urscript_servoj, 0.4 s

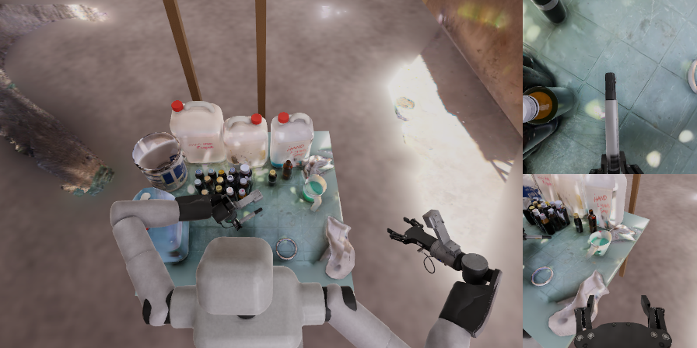R joints -74 48 83 -97 47 19 73, 264 -522 300, 70 42 -58, 51 -86 -2, 70. L joints -89 32 117 -105 -108 50 26, 371 72 63, 13 -12 -99, -84 -55 -4, 19. Camera -81 -38 1298, 49 0 -87, -1 -100 -1
servoj([-1.2844, 0.8401, 1.4434, -1.6882, 0.8130, 0.3350, 1.2662]) # right
rq_move(0) # right
servoj([-1.5458, 0.5645, 2.0455, -1.8292, -1.8792, 0.8690, 0.4513]) # left
rq_move(187) # left

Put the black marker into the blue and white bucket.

servoj([-1.6982, 0.5041, 2.1229, -1.7799, -1.4779, 1.0050, 0.0113]) # left
rq_move(255) # left
